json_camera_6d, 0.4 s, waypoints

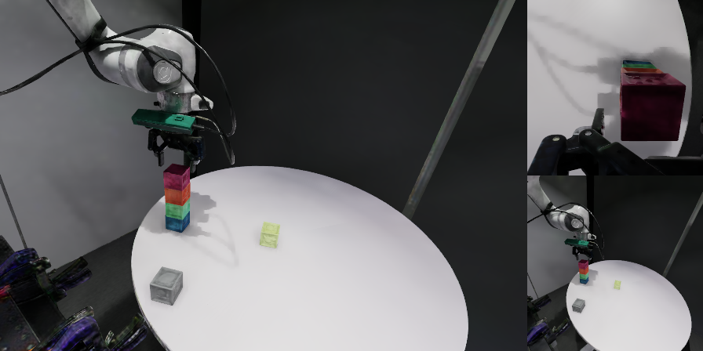R -240 -18 745, -14 88 46, -98 -19 6, 88. Camera 573, 13 -88 -46
{"arm": {"position": [-0.240, -0.018, 0.745], "rotation": [-0.143, 0.439, -0.887, -0.980, -0.188, 0.065], "gripper": 0.088}}

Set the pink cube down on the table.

{"arm": {"position": [-0.243, 0.005, 0.755], "rotation": [-0.149, 0.442, -0.884, -0.980, -0.187, 0.071], "gripper": 0.088}}
